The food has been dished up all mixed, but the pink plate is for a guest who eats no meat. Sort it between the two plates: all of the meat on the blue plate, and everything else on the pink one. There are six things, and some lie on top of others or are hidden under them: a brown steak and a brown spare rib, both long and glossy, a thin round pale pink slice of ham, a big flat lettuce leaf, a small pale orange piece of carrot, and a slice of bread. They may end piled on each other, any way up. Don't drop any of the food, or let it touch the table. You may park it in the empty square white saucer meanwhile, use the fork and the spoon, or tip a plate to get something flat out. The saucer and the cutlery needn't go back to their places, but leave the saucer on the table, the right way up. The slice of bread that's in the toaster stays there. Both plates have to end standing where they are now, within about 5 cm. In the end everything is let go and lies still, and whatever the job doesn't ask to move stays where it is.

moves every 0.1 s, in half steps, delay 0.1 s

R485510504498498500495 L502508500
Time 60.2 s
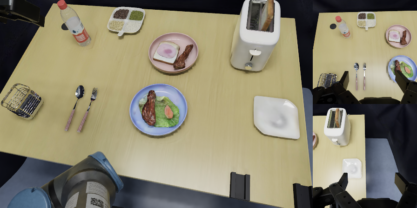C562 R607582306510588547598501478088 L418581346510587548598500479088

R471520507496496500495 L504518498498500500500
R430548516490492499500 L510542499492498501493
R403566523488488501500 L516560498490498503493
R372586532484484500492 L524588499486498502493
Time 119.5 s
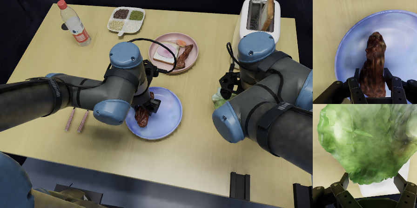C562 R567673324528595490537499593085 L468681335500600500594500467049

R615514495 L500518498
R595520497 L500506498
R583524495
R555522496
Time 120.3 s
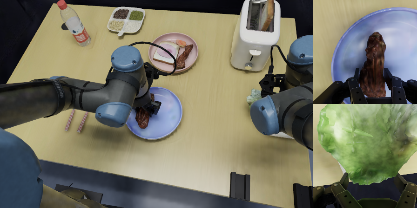C562 R593677323528595490537499593085 L468684335500600500594500467049

hold
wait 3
L500500498500500500514
L500498498500500500509
L502482500500500500509
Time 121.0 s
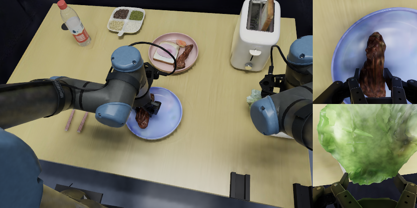C562 R593677323528595490537499593085 L468684335500600500594500467052

L502466504
L506444515
L510436521
L539450565500502500500
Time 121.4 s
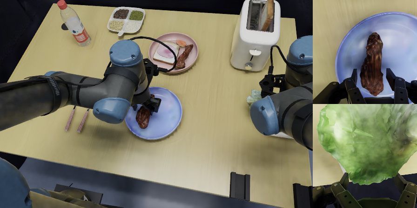C562 R593678323528595490537499593085 L469678336499600500594500467058

L565472600500504500500
L586490630500506500500
L586494629
L586496630500506500500
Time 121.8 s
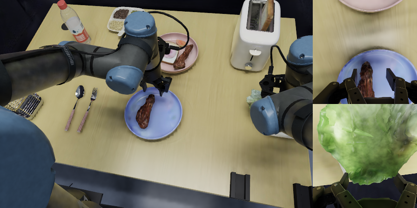C562 R593678323528595490537499593085 L480672353500600500594500465058

L586496630
L588494633500506500500
L588494633500506500500
L584498628
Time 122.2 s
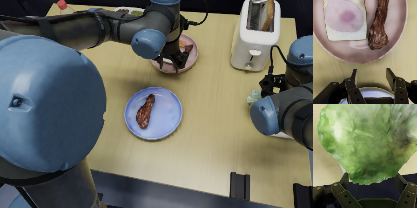C562 R593678323528595490537499593085 L495671377500600500593500462058

L581502622
L562506596
L544510571
L518508534
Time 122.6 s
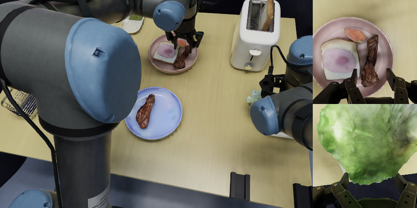C562 R593678323528595490537499593085 L508672397500600500592500461058

L510504515
hold
hold
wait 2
L498514496500500500489
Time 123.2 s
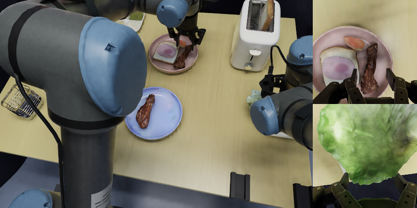C562 R593678323528595490537499593085 L510672400500600500592500461058

L497528494500498500489
L497542490500496500479
L497544492500496500489
L499538494500498500490
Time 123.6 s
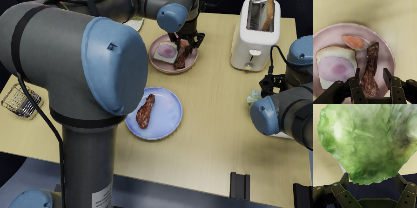C562 R593678323528595490537499593085 L510677399500600500592500462043

L498532498
L500524500
L500522500
L500516500
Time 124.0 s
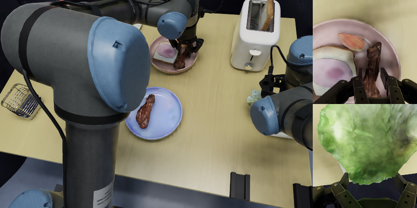C562 R593678323528595490537499593085 L510682399500600500593500462037

L500512498
L498506498
hold
L500502500500500500474
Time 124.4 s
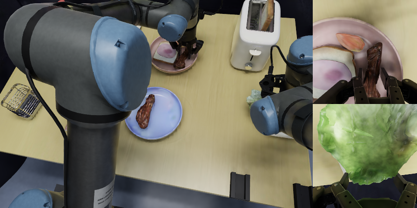C562 R593678323528595490537499593085 L509684398499600500593500462037

L502500502500500500474
L502500502500500500474
L500500502500500500481
L500490500500500500481
